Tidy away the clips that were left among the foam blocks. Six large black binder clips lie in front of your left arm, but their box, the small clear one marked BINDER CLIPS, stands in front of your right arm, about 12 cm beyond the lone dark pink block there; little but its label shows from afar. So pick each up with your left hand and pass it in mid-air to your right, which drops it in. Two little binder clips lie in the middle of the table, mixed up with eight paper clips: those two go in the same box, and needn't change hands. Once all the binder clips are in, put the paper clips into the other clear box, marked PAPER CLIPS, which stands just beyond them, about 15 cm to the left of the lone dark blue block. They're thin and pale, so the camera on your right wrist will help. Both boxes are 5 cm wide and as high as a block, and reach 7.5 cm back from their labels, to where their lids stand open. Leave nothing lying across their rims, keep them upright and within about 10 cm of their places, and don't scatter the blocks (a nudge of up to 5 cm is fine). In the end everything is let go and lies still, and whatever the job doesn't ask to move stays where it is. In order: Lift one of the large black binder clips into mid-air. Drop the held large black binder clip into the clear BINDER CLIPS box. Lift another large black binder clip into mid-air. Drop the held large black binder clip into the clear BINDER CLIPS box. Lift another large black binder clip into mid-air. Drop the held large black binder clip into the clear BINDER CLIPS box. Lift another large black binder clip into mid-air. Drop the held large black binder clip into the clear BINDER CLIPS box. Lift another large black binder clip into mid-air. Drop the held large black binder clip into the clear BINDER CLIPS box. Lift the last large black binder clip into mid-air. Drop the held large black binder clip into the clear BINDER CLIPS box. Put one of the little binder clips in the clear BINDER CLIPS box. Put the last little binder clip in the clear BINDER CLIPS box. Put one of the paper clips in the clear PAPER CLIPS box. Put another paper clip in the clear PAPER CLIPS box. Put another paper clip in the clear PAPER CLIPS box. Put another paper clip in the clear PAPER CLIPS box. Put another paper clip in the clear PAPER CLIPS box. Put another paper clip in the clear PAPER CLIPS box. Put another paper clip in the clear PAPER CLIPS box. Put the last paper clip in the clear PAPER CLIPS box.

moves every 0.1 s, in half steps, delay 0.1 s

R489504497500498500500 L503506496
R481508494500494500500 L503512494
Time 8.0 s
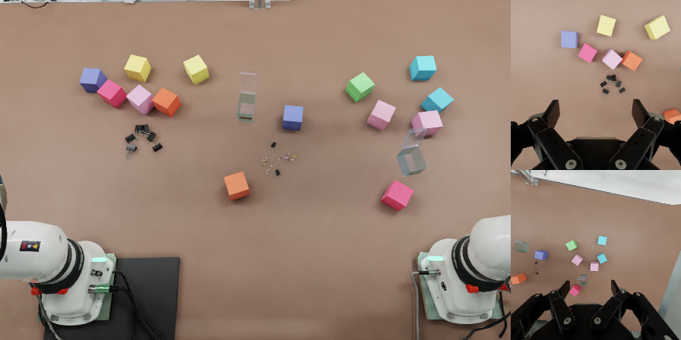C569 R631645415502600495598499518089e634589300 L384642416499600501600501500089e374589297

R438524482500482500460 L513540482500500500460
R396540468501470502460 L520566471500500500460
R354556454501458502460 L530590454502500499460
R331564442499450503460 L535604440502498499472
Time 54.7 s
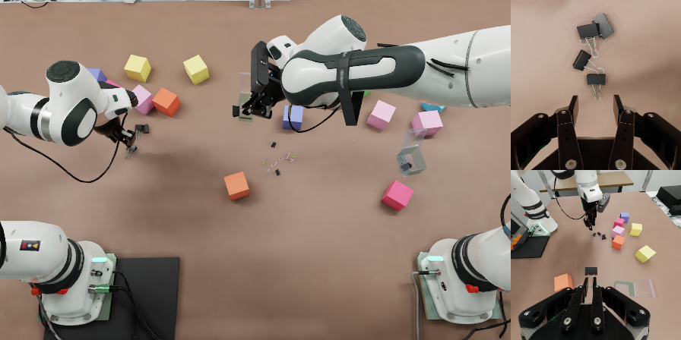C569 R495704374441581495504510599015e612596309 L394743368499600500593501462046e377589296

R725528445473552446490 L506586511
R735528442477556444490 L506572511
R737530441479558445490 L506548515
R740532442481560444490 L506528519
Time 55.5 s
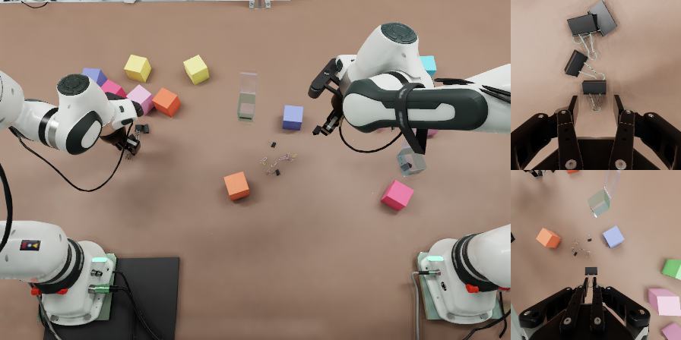C569 R553716363484598493563516576015e624587287 L394753367499600499592500462046e376592307

R733532450499564460490 L507526517
R733532450502564470490 L509526516501500497500
R733530450504564477490 L510524518
R734530448506566481490 L510522518
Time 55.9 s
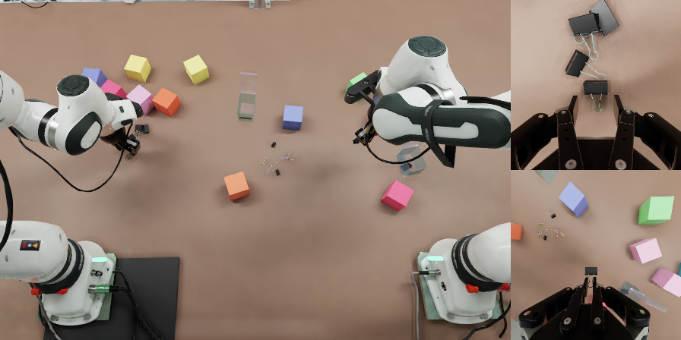C569 R583723358496600491584508553015e628587277 L394754367499600499592500462046e376592307

R719528451507562485490 L510520518
R704528452507560487490 L510520518
R653518460508544489490 L508520514501498497460
R612512466506532490490 L508516510500496500460
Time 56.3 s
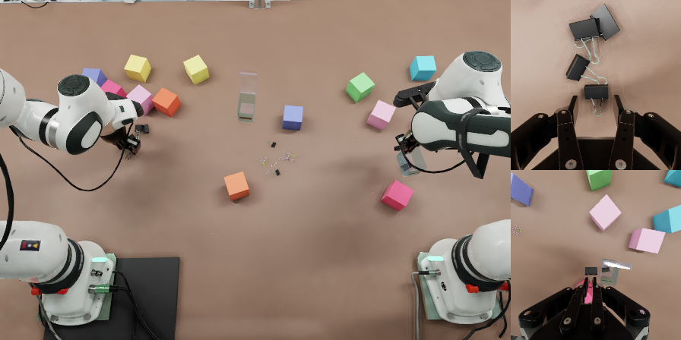C569 R611728354497600492596505527015e630587269 L394755369500600500592500462046e376593309

R565502473506518490490 L506508503500496500460
R541498480506510490490 L503500501500498500470
R529496482504506491490 L502474495500500500472
R527496483504506491490 L502450495500500500472
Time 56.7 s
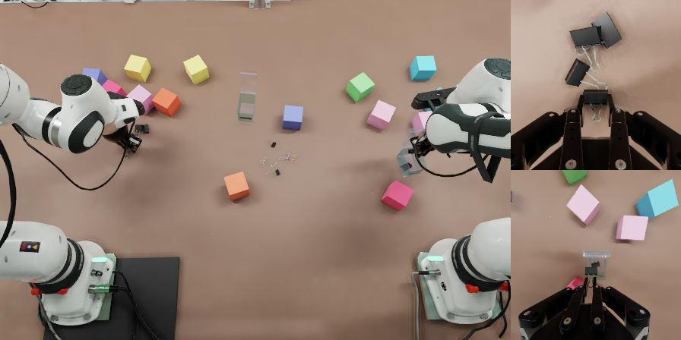C569 R615729353497600493598505521015e630587266 L395756370500600500593500463029e376593310

R527496483504506491490 L501412493500500500472
R527496483504504491490 L499376489
R525494484505504493490 L493372488
R519494489504502495490 L487382484
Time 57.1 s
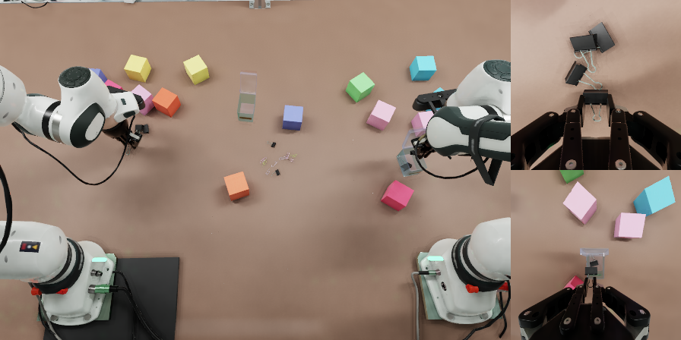C569 R617729351499600493598502519015e630588264 L397746372500600499594499465029e377591303

R511492496 L486418478
R504494500 L487452473
L493478470
L494490469
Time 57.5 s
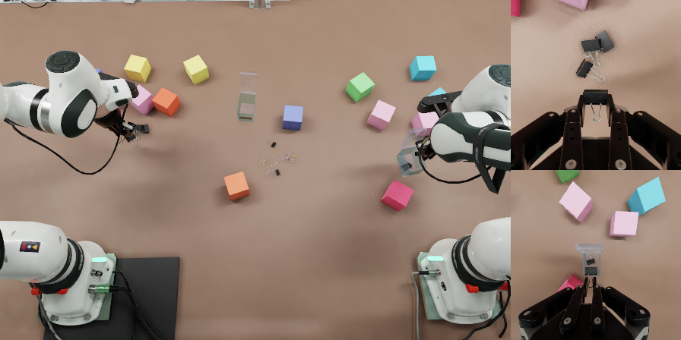C569 R619728351501600496598500519015e630588260 L396737373499600501594501465029e377588292

R496504502 L495490471
R496504502 L496488472
R496504502 L495486478
R496504502 L492486486
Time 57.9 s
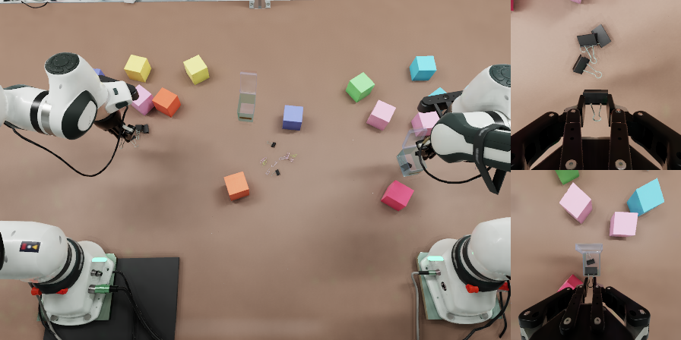C569 R619728351501600496598500519015e630589260 L396737370500600499593500464029e377587290

R496504502 L490488494
R496504502 L492492498
R496504502
R496504502
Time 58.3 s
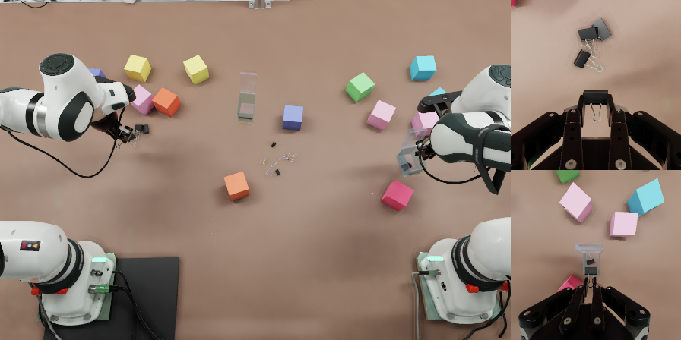C569 R619728351501600496598500519015e630589260 L395735369500600500593500463029e377587287

R496502502 L504504503
R497502504 L504506503
R497500504 L504504503
R497498504 L504504503
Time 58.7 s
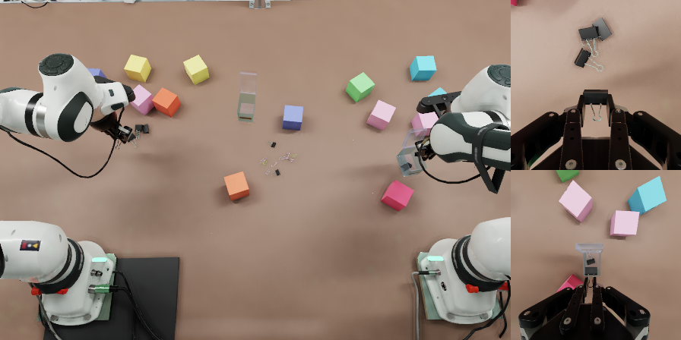C569 R619728350501600495598500519015e630588261 L395735369500600500593500463029e377587286

L504504503
L504504503
L504504503
L504504503
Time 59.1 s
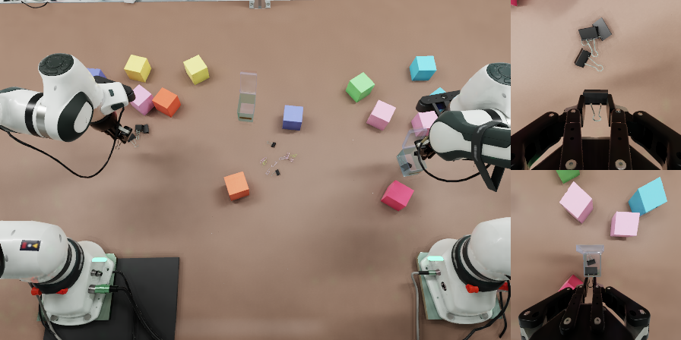C569 R619728351501600494598501519015e630588262 L395735369500600500593500463029e377587287

L502504504
L502504504
L503502505
L503500505
L504500507
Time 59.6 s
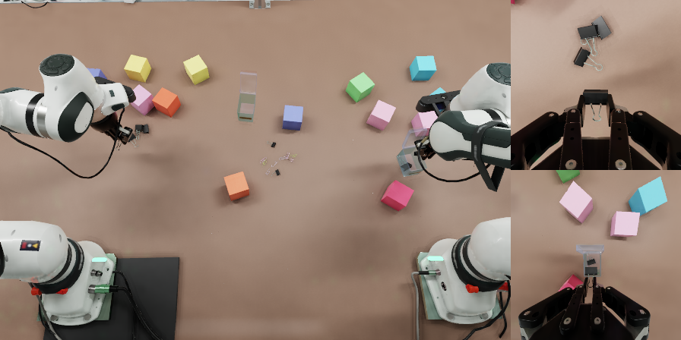C569 R619728351501600494598501519015e630588262 L395736368500600500593500463029e377587287

L503500505
hold
hold
hold
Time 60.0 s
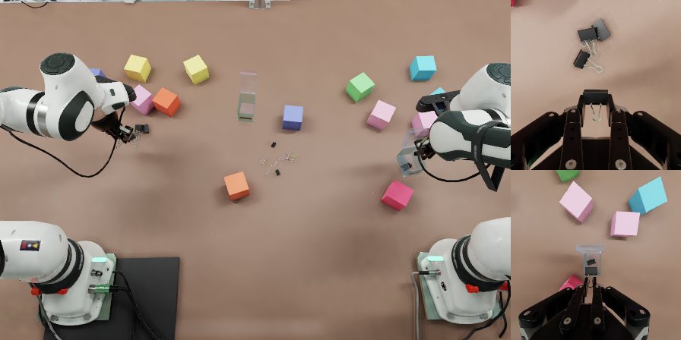C569 R619728351501600494598501519015e630588262 L395736369500600500593500463029e377587288

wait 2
R501504502
R499510503
R500530512506500499490
R497550520509500500490
R496568525512500500490
R495582523510502501490
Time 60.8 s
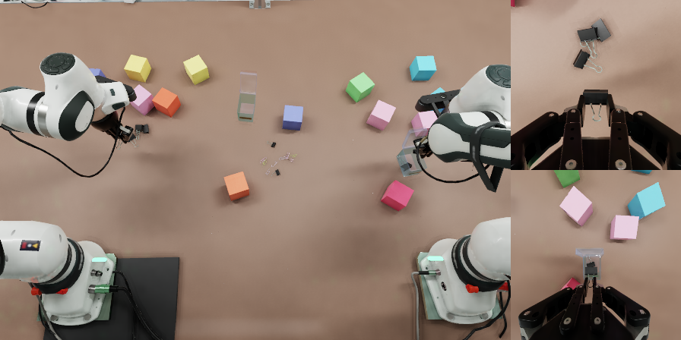C569 R619731354501600499598500519015e630588266 L395736369500600500593500463029e377587288

R495572516505502502490 L504498500501494497490
R496558509504502503490 L512496500501490493490
R497538506 L539484501499470478490
R497520506 L567474502499454464490
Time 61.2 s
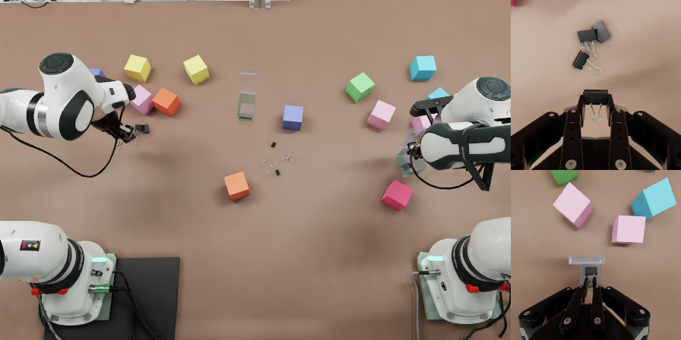C569 R618739355500600501598500519015e629586277 L397736369504600500595496470029e377587288

R498510505 L594460506493438449490
R498504505 L610448509488428440490
R498504505 L618440508480424434490
R498504505 L624434505471424429490
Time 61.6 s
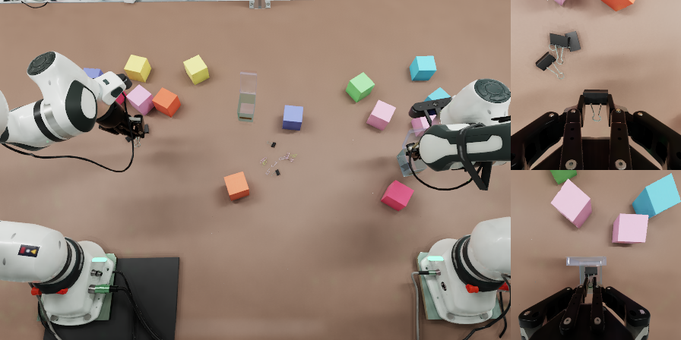C569 R618740356499600502598500519015e629586279 L414732371533594502594467509029e377587288

R498488501502500499514 L626430506462426427490
R499472498500498500514 L627428508457428425490
R488440495500494500514 L628430510448432426490
R481410494500492500507 L628436510441436425490
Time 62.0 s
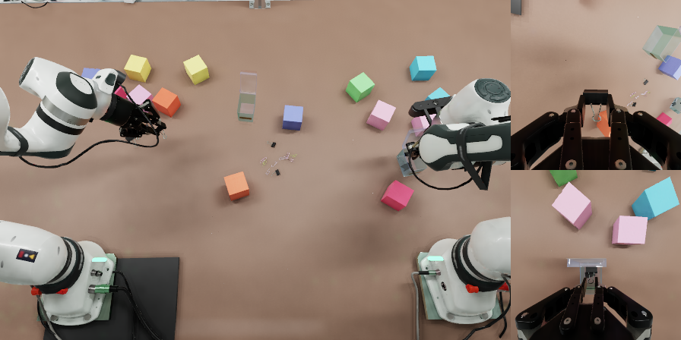C569 R618739356499600501598500519028e629586277 L433722371566575504563442551029e377587289

R435398501502478499500 L629442511431442424490
R394398506504464500500 L628446514425448425490
R350410509504450500500 L628450517420458425490
R326424511503442501500 L627450520416464425490
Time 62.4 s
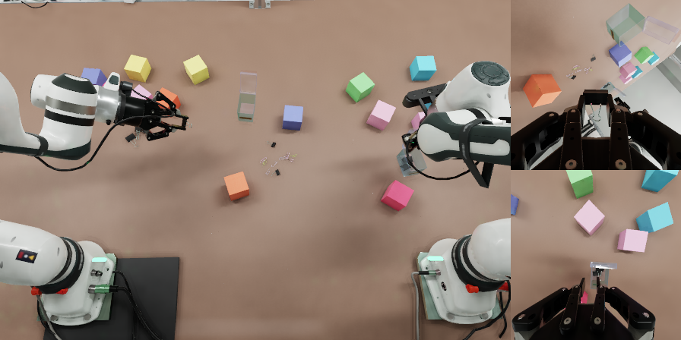C569 R609728358500600502596499529028e629587268 L451713371587549505525447581029e378588295

R314434515501440502505 L622452520416474425490
R312438518497438504505 L618456520418480429490
R312446523495436512505 L594466517433488443490
R310452528494436519500 L573476513449494457490
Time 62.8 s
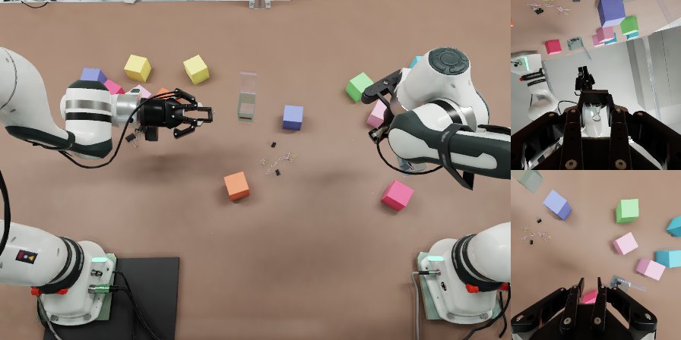C569 R577715361498600506581498558033e629587268 L471705374599512506495486599029e381594310

R310456531495436528500 L543484508468500474490
R306458528495436537500 L523484505482500485490
R301456529498436542500 L511484503491500491490
R301452531502438545500 L505482502494500494490
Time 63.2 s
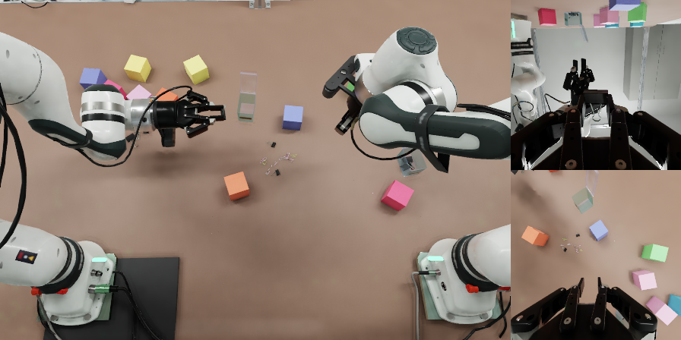C569 R553708364484599504562507579033e627587277 L475705375600504506494498600029e384598318

R302450533508440544500 L504482498
R303450535512440546500 L504482498
R301450536516442546500 L504486498
R301450536519442547500 L502490499
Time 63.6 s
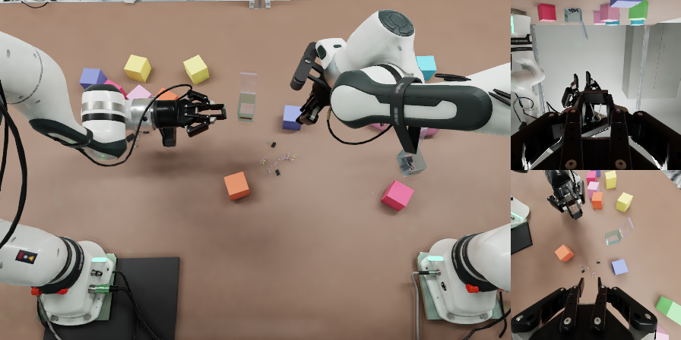C569 R521698369459591501529512595033e621588290 L476704375600502506494500600029e384598318

R305452536522446545500 L502492499
R309452534522450545500 L499494498
R346464527519462535500 L499496498
R384476522514472526500 L499496498
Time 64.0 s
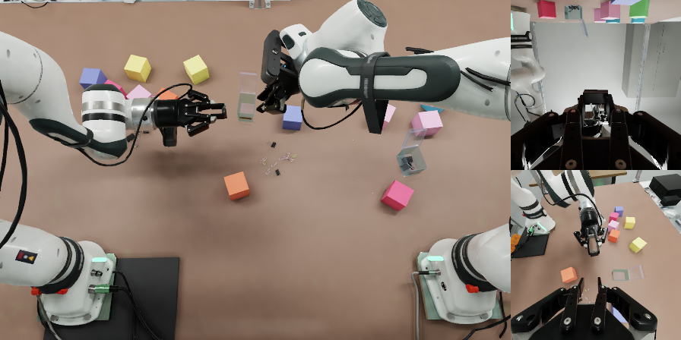C569 R495690373441581498502504600033e615592301 L476703375600501506494501600029e384598318

R431488515509482516500 L499496498
R459492509504490511500
R478494505502494508500
R485494501501496506500
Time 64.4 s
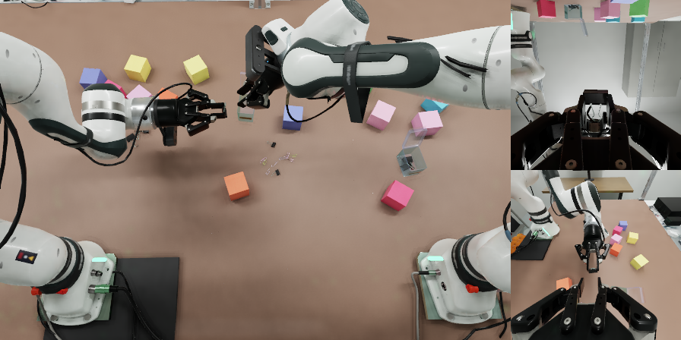C569 R487690375438578497496501600033e612595307 L476703375600501506494500600029e384598317

R488494500503496505500 L498502496
R488496500501496506500 L498504496
R490498499 L498504496
R493500499 L498504496
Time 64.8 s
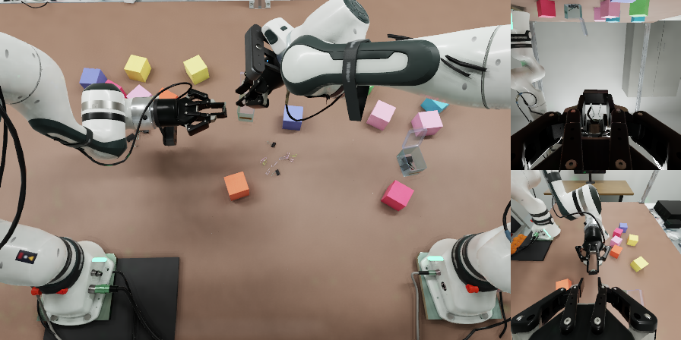C569 R487689375436577497495500600033e612595307 L476703375600501506494500600029e384597317

R496502500 L498504496
hold
hold
hold
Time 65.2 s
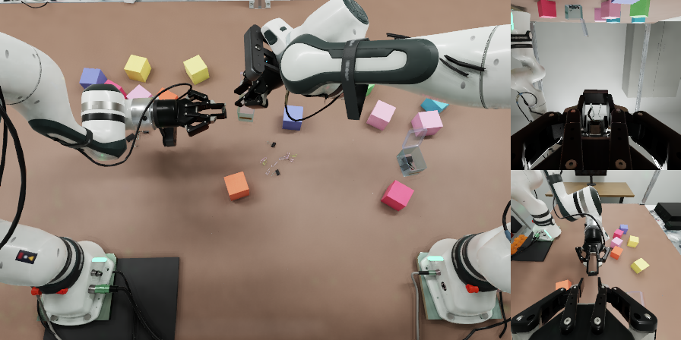C569 R486689375435576496494500600033e611595307 L476703375600501506494501600029e384597317

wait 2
R496502502
R494506501
R478522501
R463536500
R450548500
R445554503
